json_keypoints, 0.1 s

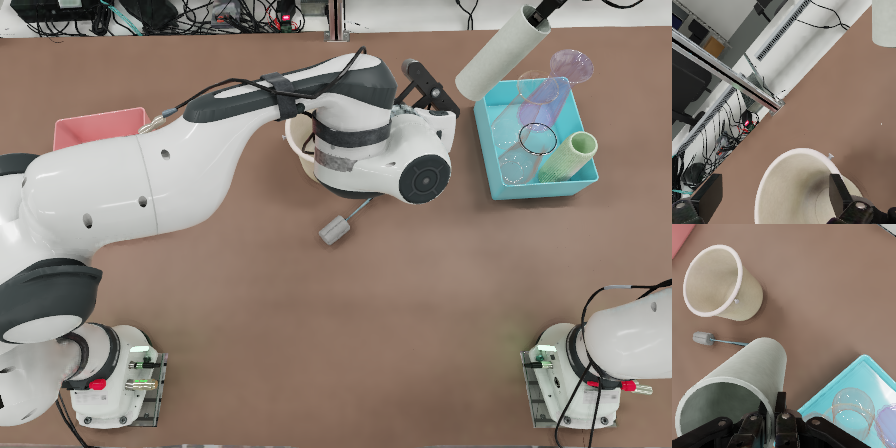R 607 -391 408, -10 42 -90, 74 -57 -35, 6. L 453 -82 372, 80 9 -60, -39 -69 -61, 86. Camera -62 -14 1057, 35 2 -94, 0 -100 -2
{"right": {"points": [618.8, -441.7, 515.8, 597.3, -383.5, 412.3, 616.2, -398.1, 403.3]}, "left": {"points": [357.7, -92.5, 444.1, 432.8, -118.8, 339.7, 473.8, -45.7, 404.7]}}

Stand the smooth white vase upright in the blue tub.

{"right": {"points": [603.7, -473.1, 524.2, 584.6, -423.3, 416.3, 599.1, -435.7, 409.9]}, "left": {"points": [350.9, -74.4, 450.8, 427.0, -101.0, 347.3, 466.4, -26.2, 411.2]}}
